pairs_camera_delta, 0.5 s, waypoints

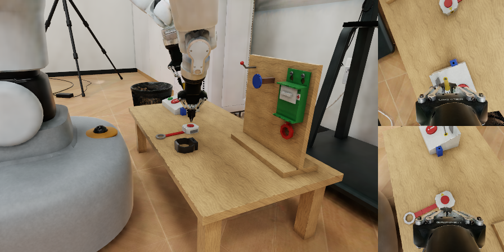R 7 -22 838, -3 69 73, 100 -1 6, 0. L -18 -164 1057, 23 88 42, -97 25 2, 13. Camera 559, 0 -93 -36

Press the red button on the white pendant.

R: position x=-1 y=+2 z=+22 rotation rx=+0.3 ry=+0.0 rz=+0.2 | L: position x=+2 y=+8 z=+4 rotation rx=-0.6 ry=+0.0 rz=+0.0 grip=-13
